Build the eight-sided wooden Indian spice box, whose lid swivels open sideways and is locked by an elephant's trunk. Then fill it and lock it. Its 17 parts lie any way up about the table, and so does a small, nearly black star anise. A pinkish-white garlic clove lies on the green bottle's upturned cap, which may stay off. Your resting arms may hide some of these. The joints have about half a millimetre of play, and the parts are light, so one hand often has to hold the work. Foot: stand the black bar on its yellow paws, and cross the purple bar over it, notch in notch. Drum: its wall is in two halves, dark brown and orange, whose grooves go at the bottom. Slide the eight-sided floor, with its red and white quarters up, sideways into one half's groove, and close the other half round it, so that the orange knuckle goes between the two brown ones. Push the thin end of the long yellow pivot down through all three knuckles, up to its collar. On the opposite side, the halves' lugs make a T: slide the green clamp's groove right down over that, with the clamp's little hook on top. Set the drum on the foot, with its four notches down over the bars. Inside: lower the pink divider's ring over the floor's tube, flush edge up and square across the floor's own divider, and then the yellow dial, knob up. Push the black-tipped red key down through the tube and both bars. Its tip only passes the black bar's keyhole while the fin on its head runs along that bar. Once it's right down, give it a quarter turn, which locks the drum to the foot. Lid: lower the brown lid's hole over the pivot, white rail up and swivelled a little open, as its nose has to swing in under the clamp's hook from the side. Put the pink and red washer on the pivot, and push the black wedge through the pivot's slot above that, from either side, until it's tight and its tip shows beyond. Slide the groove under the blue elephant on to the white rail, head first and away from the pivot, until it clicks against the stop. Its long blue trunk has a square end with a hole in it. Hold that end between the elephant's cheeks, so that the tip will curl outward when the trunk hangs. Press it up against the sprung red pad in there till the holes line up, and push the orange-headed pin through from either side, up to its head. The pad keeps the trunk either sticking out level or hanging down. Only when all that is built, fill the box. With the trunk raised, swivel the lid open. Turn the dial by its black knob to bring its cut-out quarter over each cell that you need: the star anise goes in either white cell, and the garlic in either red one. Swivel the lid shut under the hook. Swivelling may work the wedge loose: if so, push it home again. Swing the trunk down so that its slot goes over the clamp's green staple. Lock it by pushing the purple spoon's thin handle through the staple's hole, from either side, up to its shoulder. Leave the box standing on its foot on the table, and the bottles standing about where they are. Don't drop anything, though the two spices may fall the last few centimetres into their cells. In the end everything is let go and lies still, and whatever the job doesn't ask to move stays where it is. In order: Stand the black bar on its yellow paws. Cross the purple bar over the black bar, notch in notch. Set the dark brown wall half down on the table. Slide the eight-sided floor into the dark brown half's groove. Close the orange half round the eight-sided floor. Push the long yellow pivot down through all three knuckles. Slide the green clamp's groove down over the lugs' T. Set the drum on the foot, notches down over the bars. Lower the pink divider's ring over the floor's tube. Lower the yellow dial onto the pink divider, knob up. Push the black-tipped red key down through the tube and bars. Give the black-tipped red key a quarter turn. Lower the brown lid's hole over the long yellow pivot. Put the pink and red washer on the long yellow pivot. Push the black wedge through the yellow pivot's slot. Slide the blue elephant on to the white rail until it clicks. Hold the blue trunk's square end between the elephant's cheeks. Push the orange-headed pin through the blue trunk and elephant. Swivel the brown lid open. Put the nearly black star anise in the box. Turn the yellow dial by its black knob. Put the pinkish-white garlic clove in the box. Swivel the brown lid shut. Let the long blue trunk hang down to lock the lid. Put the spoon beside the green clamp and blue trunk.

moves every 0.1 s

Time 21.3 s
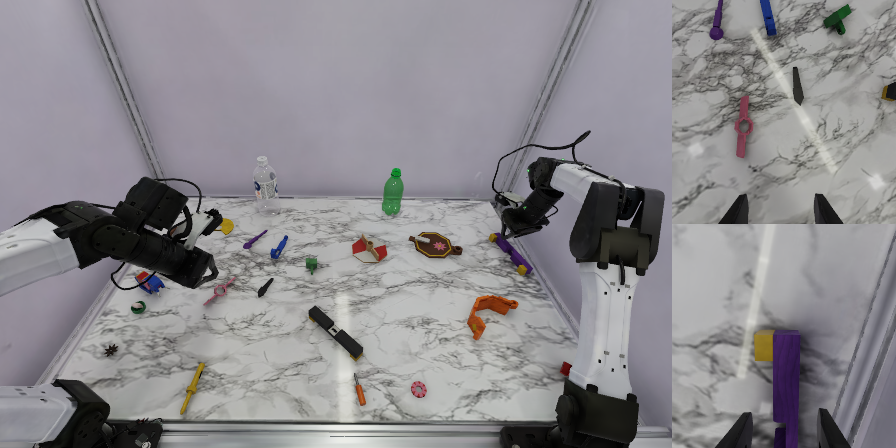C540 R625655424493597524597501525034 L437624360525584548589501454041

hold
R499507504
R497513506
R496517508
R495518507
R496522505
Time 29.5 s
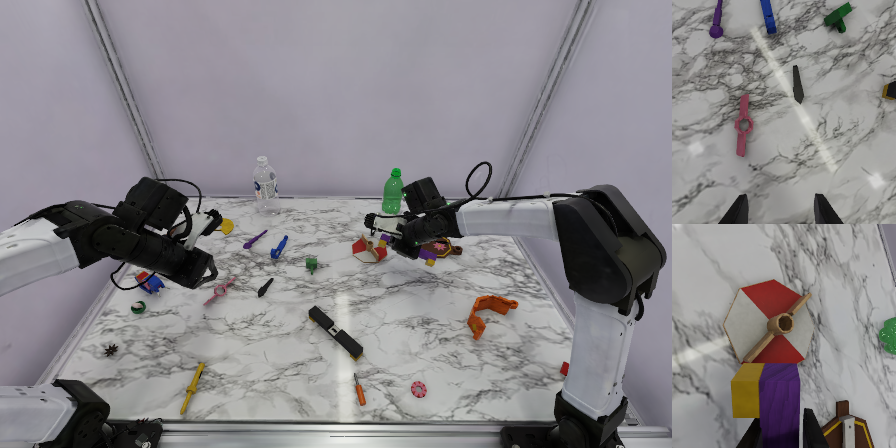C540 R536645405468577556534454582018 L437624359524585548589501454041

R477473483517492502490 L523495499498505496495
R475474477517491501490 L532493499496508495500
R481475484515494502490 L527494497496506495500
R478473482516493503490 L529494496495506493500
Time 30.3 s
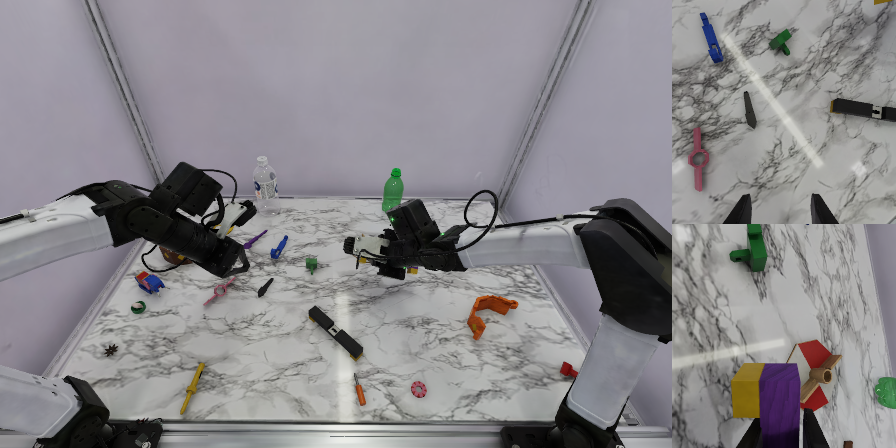C540 R521640388455567559516441579018 L455620361537584539581491442038

R484474478517493505490 L532496488491507493500
R484475470517492505490 L540494487490509492500
R486475478515494505490 L532497488492507494500
R485473476516493506490 L531498485491507494500
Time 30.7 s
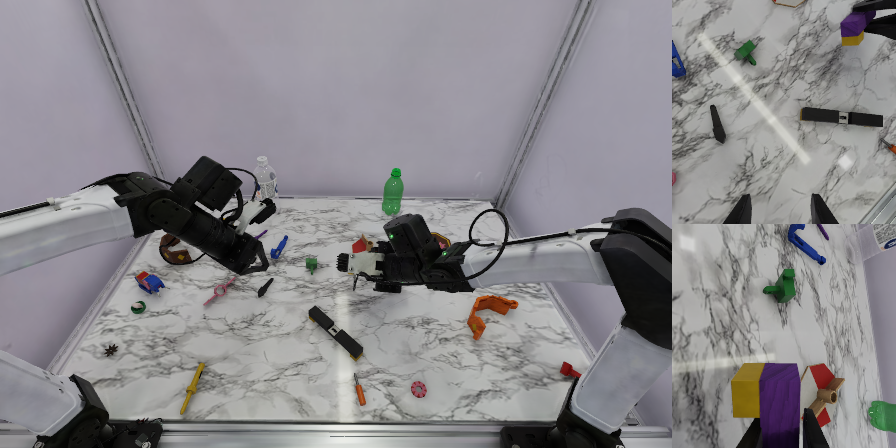C540 R515638377447562559508435575018 L465618359544584532576484437038

R488473475516493507490 L532498484490507494500
R489475468517492507490 L539495483490509493500
R490476475515494507490 L531498485491508495500
R490475474515494508490 L529499482490507495500
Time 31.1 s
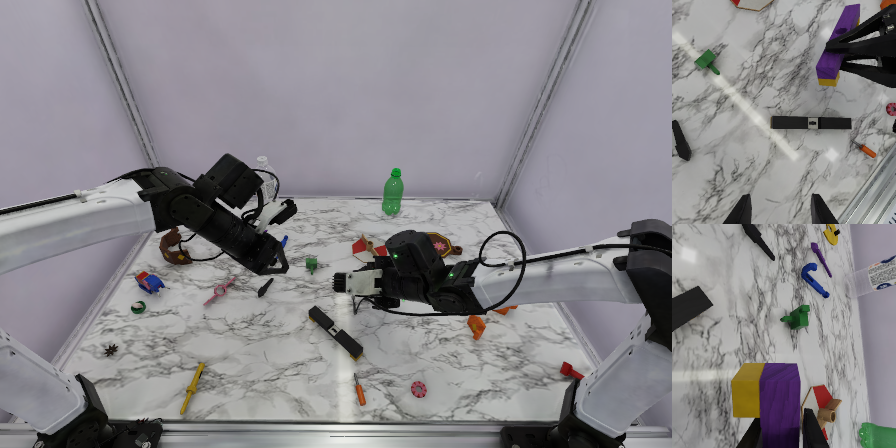C540 R511637367439555557501429570018 L475617357550584524570477433038

R493474473515494509490 L530498481490507495500
R494475466516493509490 L537497478489509495500
R495476474514495508490 L529499481490508496500
R495475475514495509490 L528500479489508496500
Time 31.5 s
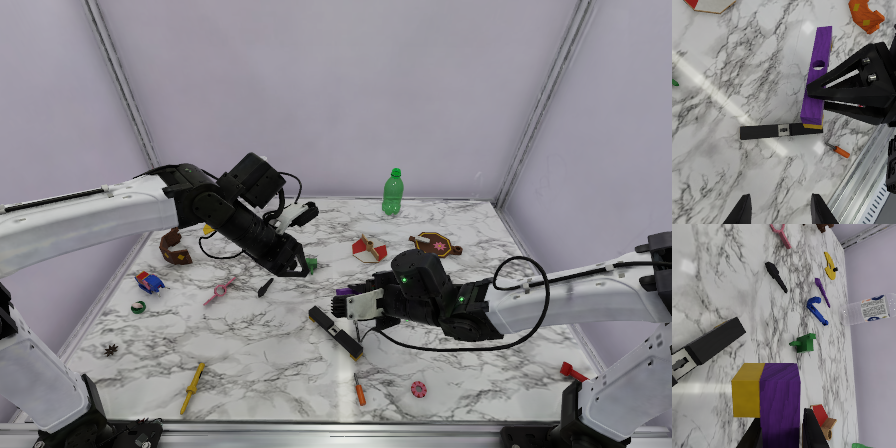C540 R508635355432549554495423564018 L485616353554583515564471429038

R499476479513496510490 L525501478489507496500
R502479478513496509490 L528499478490507496500
R501479478512496509490 L526500478490507497500
R500479487510499509490 L519500481491505497500
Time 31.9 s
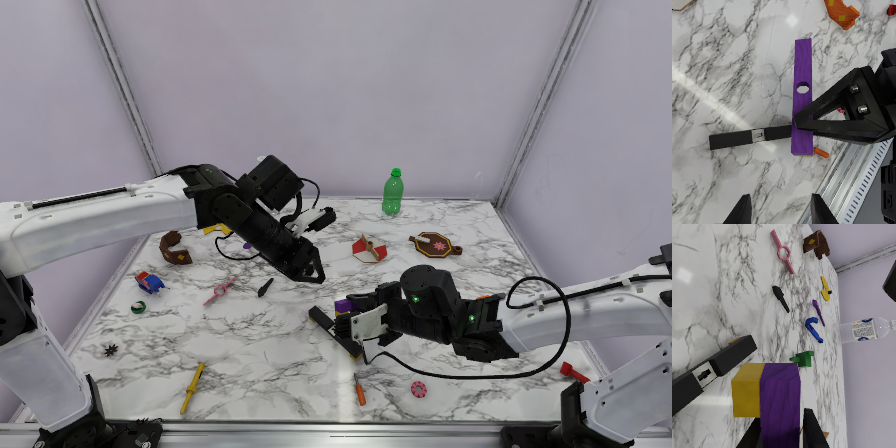C540 R508633347426543552493419558018 L493616350557582507559465427038

R502480496508501508490 L513502486492504498500
R504483502506503508490 L510505488493503499500
R505484504505504507490 L511505489494503499500
R505486504505504507490 L510506489495502499500
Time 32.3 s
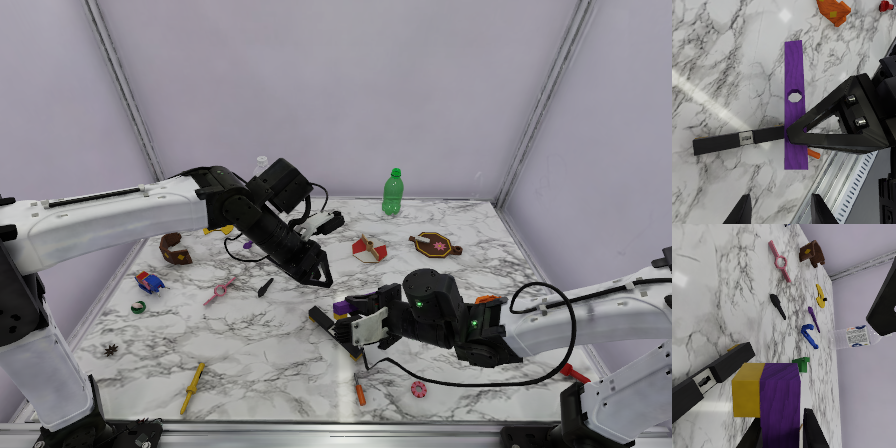C540 R507632346425541552493417556018 L496618348557582503558462428038

R505486504505504506490 L510505489495502498500
R505486503505503506490 L511503490496502497500
R504487503504503505490 L511504492496502497500
R501489502503502505490 L509505493496502498500
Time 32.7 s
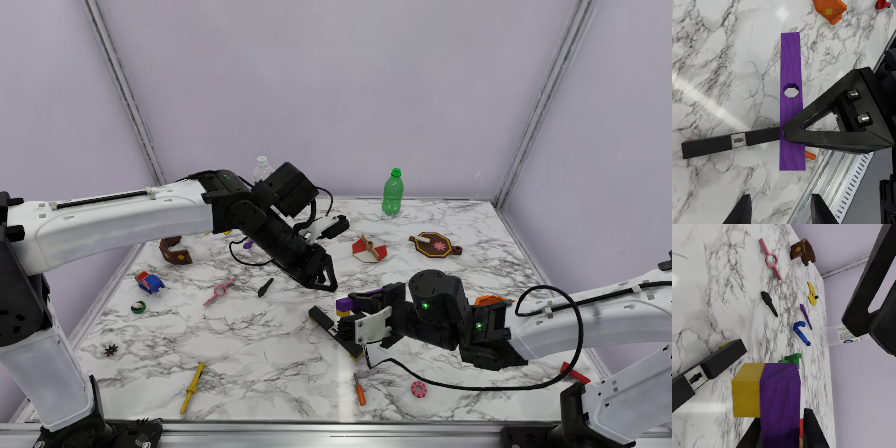C540 R509630347425537555498415553018 L498618347558582502557461428038

R499493502502501503490 L507504493496502498500
R499498500 L505502494496502498500
L504500494497502498500
R500503499 L504500494497502498500
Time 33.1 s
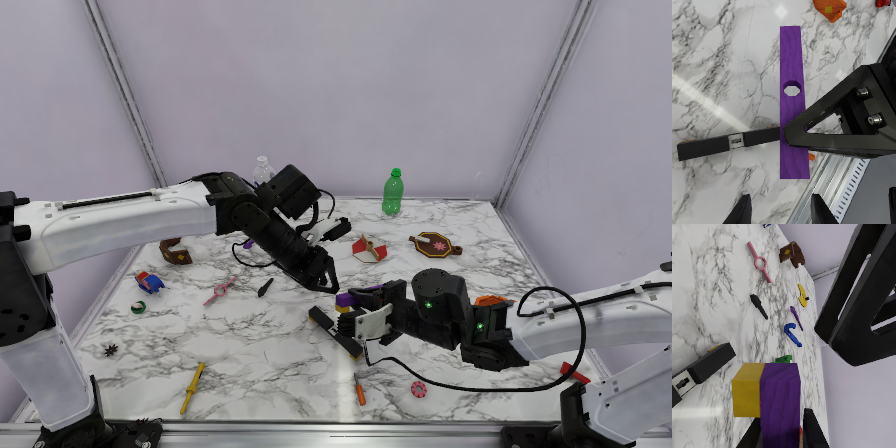C540 R508628347424534556500414552018 L499619347558582501557461428038

R500503499 L504500494497502498500
R500503500 L503500495497501498500
R500503500 L502501496
R500503499 L501501498
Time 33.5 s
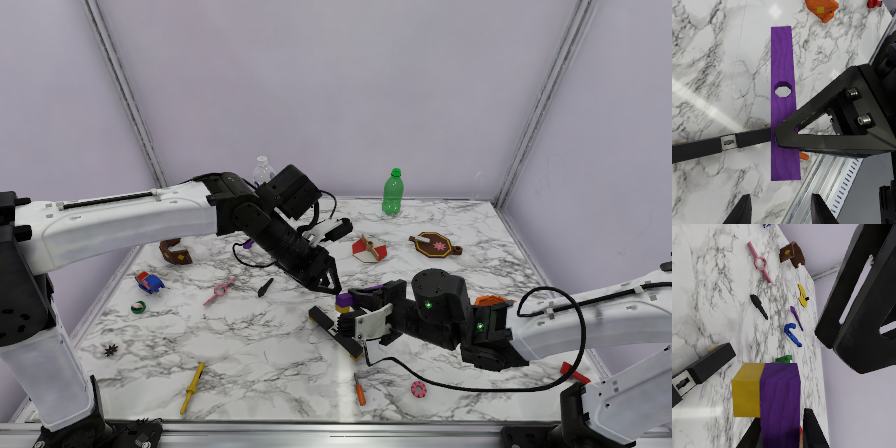C540 R508628347424534556500414552018 L500619346559580499555458428038

R500503500 L500502499
R500503499 L499502499
R500503499 L499503500
R500503499 L499503500
R500503499 L499503500
R500503500 L498503500
R500503500 L498503500
R500502499 L499502500
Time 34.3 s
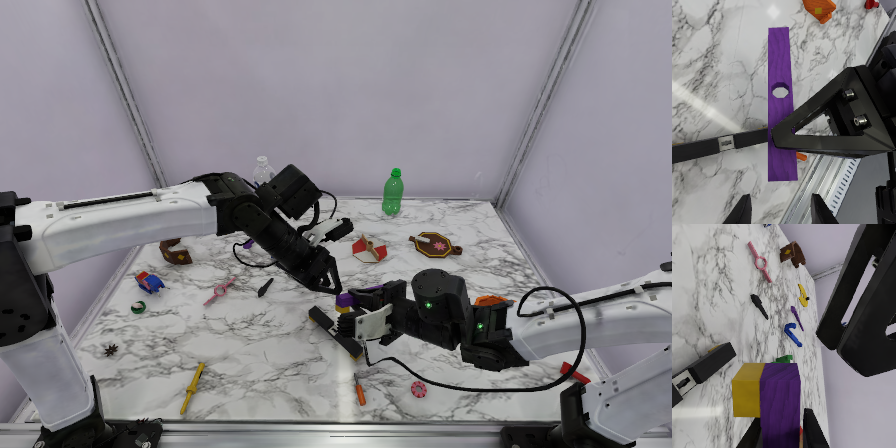C540 R508628347425534556500414552018 L500619345560580498555457428037

R500502500 L498502500
L499502500
L499502500
L499502500
L499502500
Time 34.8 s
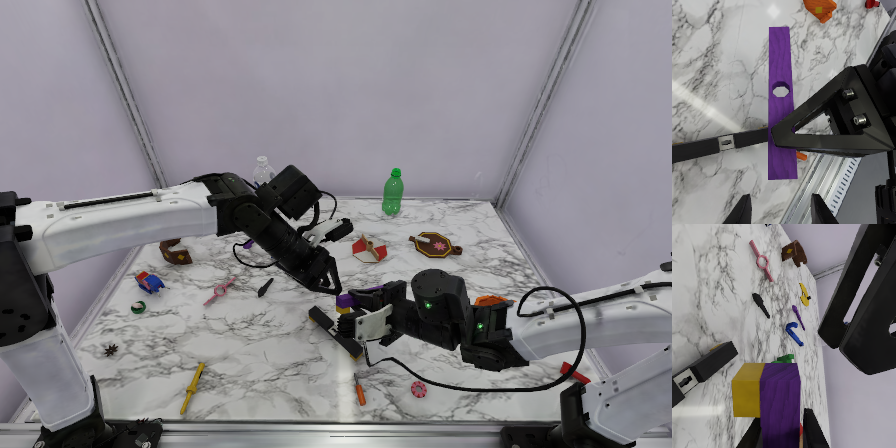C540 R509628347425534556500415552018 L500619345560580498555457428037

L503508498
L506512497
L509514497500500501500
L508510499
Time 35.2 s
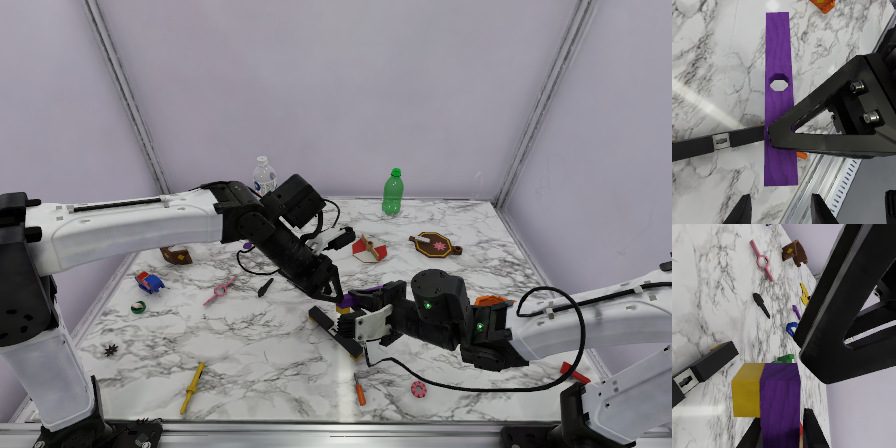C540 R508628347425535556500415552018 L501623343558581496555457428037

L508506503
L506504504
L506505504
L506507503
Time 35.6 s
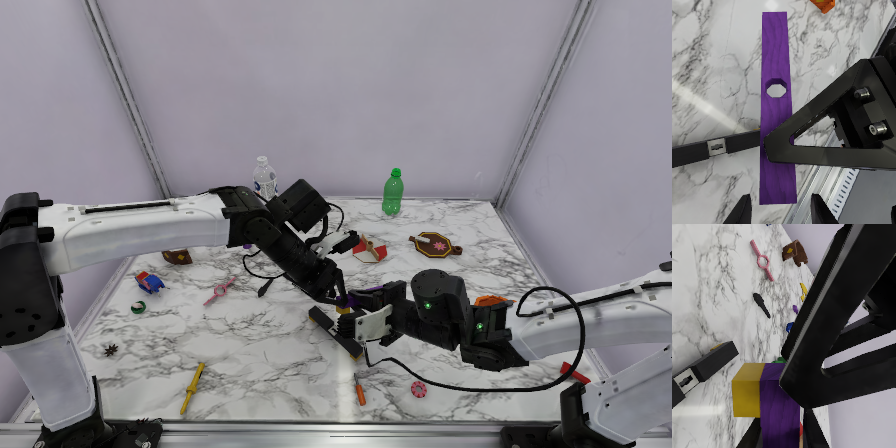C540 R508629347425535556500415552018 L503625343559581496555457428037

L506508503
L507507504
L505504504
L503502504
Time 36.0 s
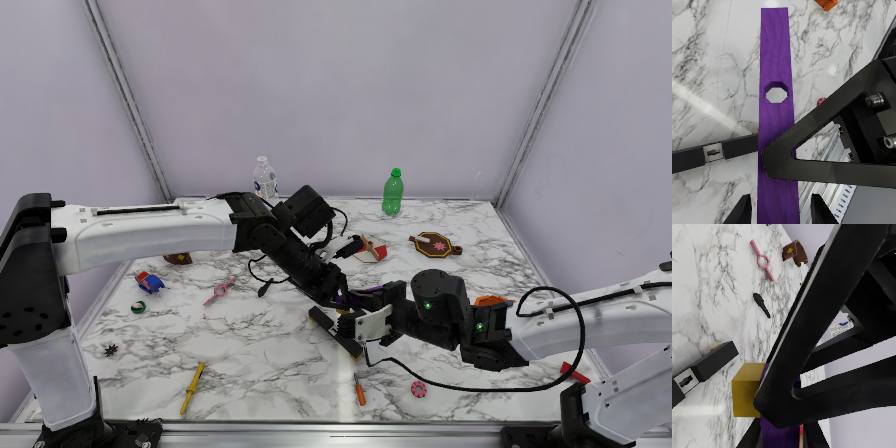C540 R508629347425535556500415552018 L505627343559581496555457428037

L501500504
L501499504
L501499504
L500499503
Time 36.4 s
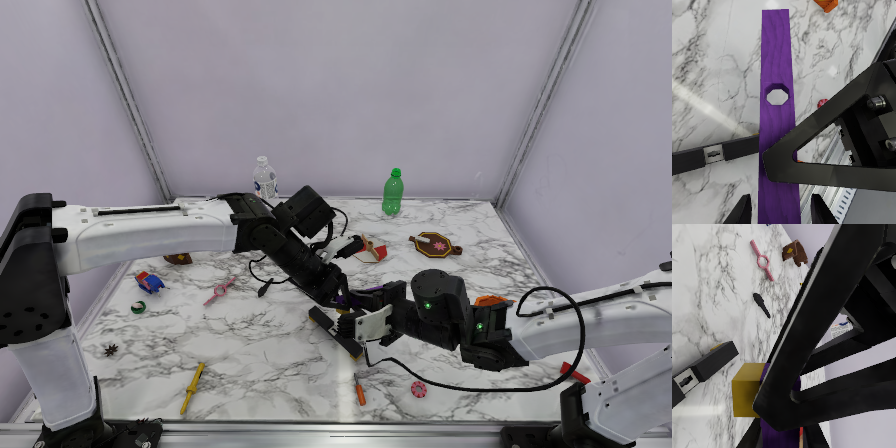C540 R508629347425535556500415552018 L505627344559581496555457428037

L500499503
L500499502
hold
hold
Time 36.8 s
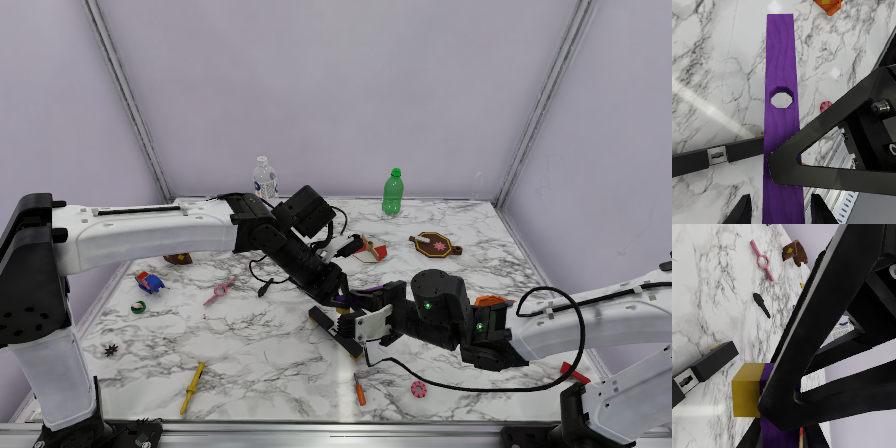C540 R508629347425535556500415552018 L505627344558581498556458428037

hold
L500499500500500500475
L500499500500500500475
L500499499500500500485
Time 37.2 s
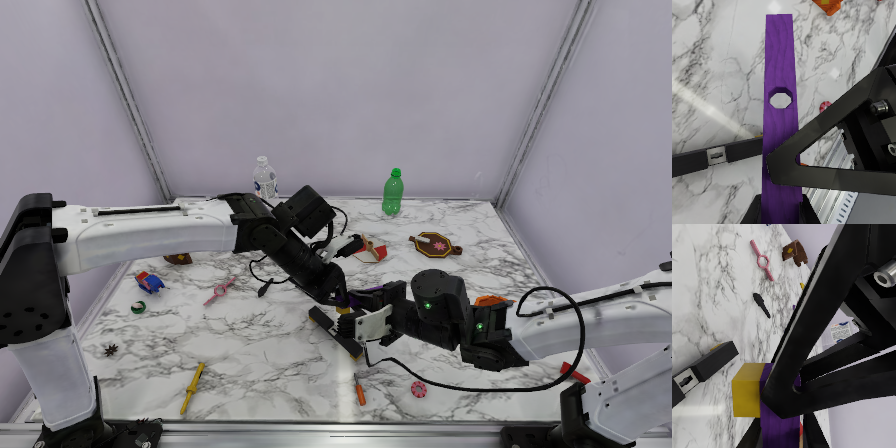C540 R508629347425535556500415552018 L505627344559581498555458428022

L500499500500500500491
L500499500500500500491
L500499500500500500491
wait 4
R500499500500500501516
R500499500500500500516
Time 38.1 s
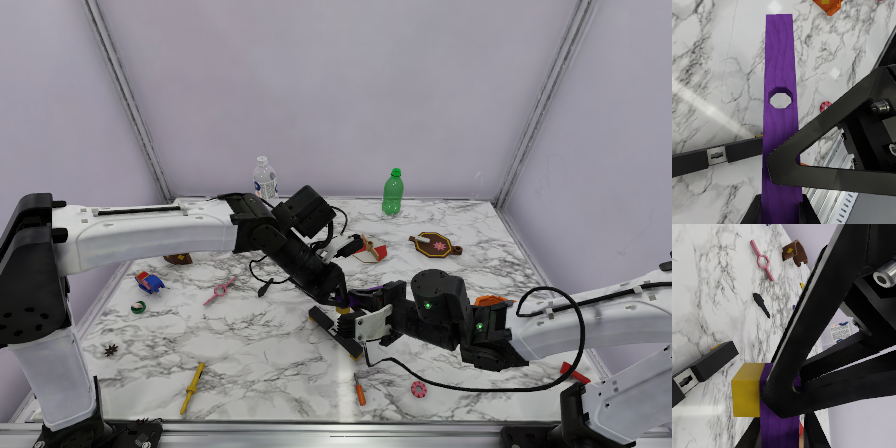C540 R508628347425534556500414552025 L505627344558581498556458428022

R500500500500500500514
L501498500
L502498500
L502497500
R501500500 L502497500
R502499500500501500500 L502498500
R505497497 L502498500
R509496494 L502498500
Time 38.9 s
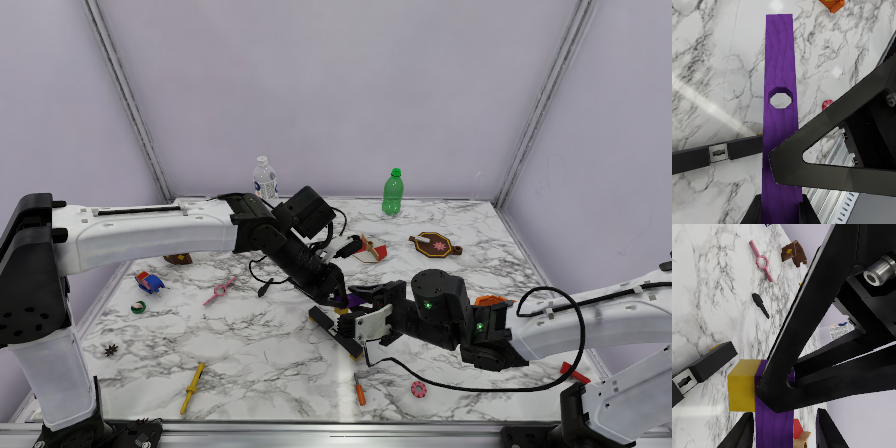C540 R508628347425534556500414551032 L504628344558582498556458429022

R517493489 L502498500
R523494484 L502498500
R520494486
R514494493
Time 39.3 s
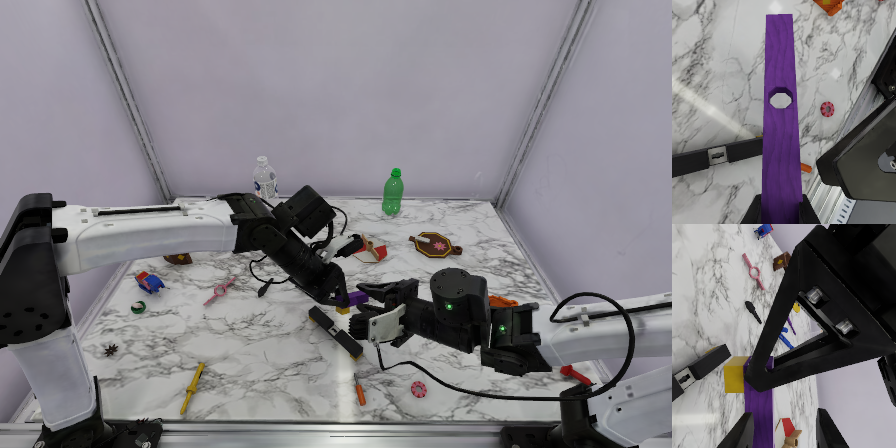C540 R512621343422530555502413550033 L505627344558581498556458428022

R510500498497503496500
R508502500497503495500
R511500502496504497500
R513496504496506500500
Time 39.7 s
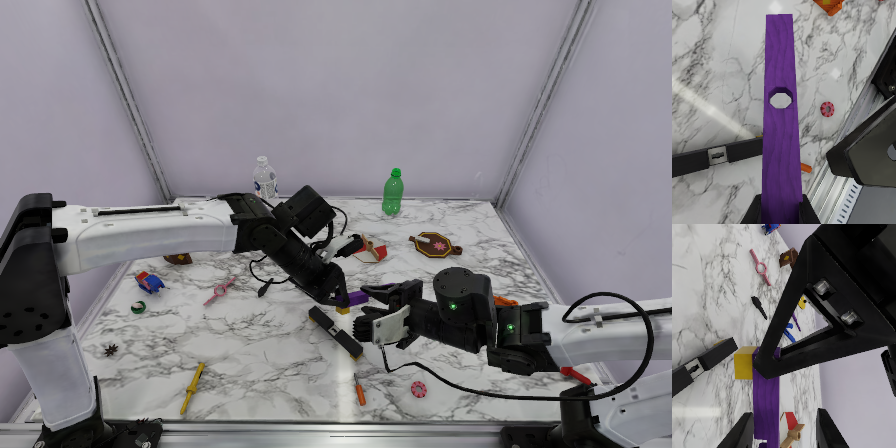C540 R514622342423534555499414552033 L505627344558581498556458428022

R515502505495507502500 L495507497508498502490
R517509505493508503500 L490514494515496504490
R520519506492508503500 L484519492523493504490
R524527506492509502500 L480513496528491503490
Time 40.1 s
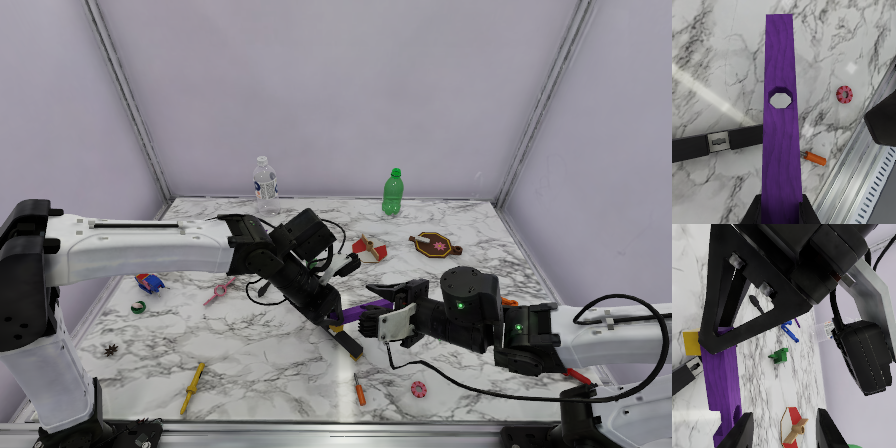C540 R517623343424534556504417555033 L501635338552585505558468425022

R526530505491510503500 L480505506532488498490
R525528504492510504500 L481502513534486496490
R525527504492510506500 L479505515533485494490
R526528505492510506500 L478507516532484494490
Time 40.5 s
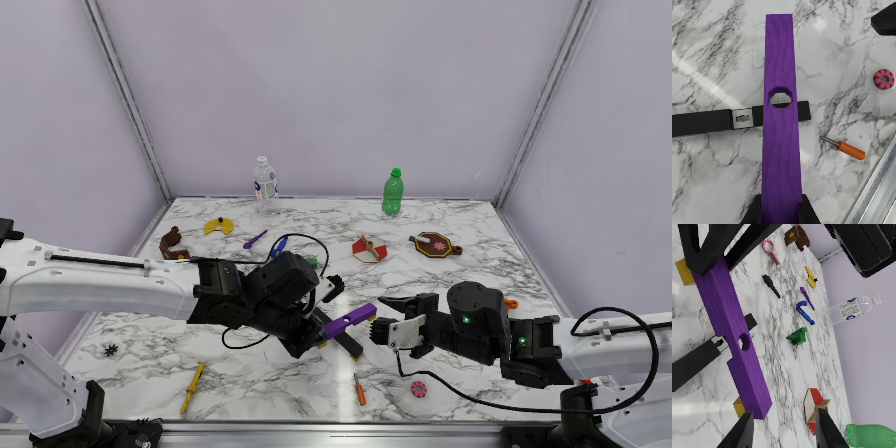C540 R523632343427537557508421561033 L493642334550582528562489422022

R521532505494509506500 L484509517526486493490
R515533505496507505500 L492506519521488493490
R509526504498505504500 L500498520515490492490
R507513504499505504500 L502499518512491493490
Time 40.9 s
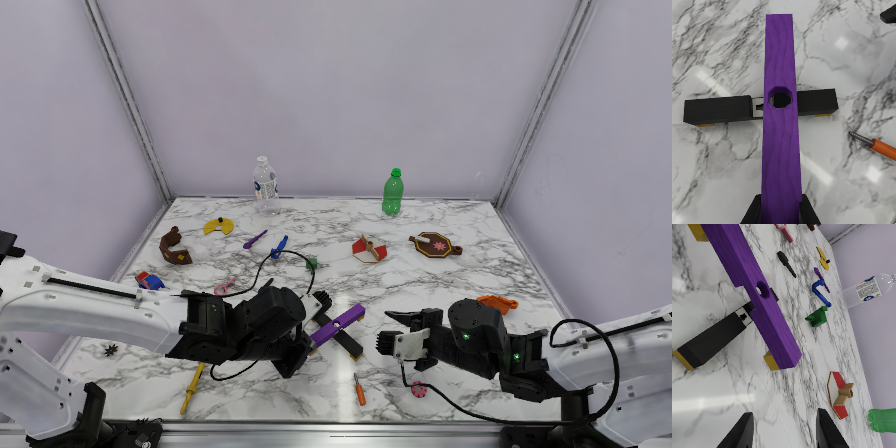C540 R527642343429540558510424564033 L490647335550575543566499425022

R505499505501504505500 L501505516509493494490
R504496504501504505500 L499507513507494497490
R506501503500504502500 L497512512505494498490
R508505503499504500500 L497510510505495499490
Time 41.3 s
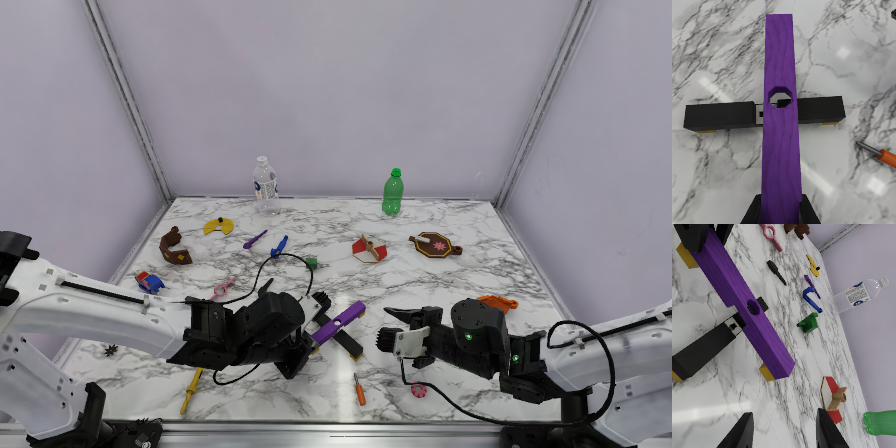C540 R526640343428535559514423563033 L490650336552573545567499426022

R508507502498504499500 L497508510505495498490
R508507502498504499500 L496509509505495499490
R506505502498503499500 L496508510505495499490
R504503501 L496508510505495499490
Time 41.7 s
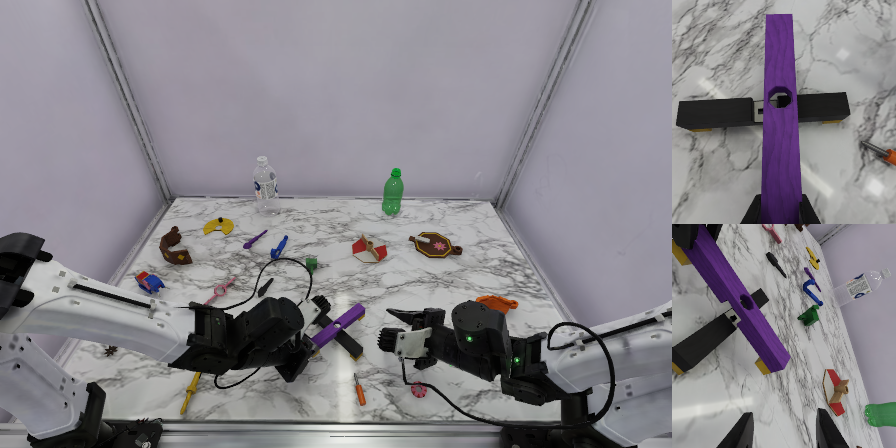C540 R527641344429536561516424563033 L490652336552572545567498426022

R502502501 L496509510505495499490
R501502500 L496509509505495500490
R501502500 L496507509505495500490
L496503510505495500490
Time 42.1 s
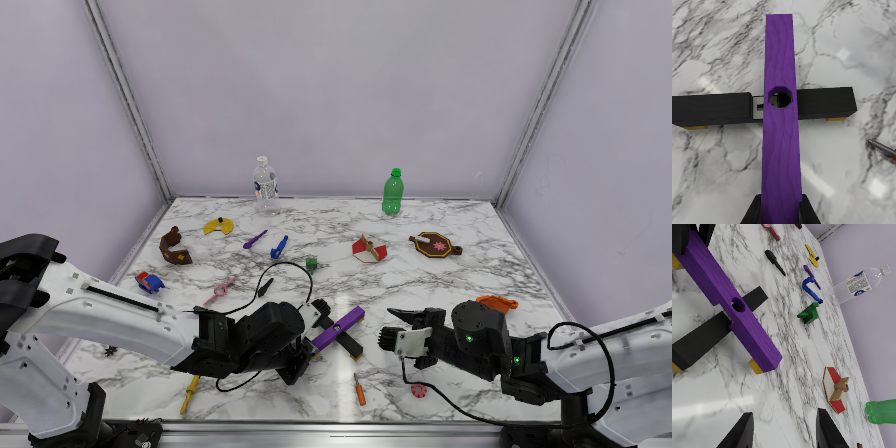C540 R527641344430537561516425564033 L490655336552572546567499426022

L496501510505495499490
L495500510504495499490
L495501509504495500490
L494501509504495500490
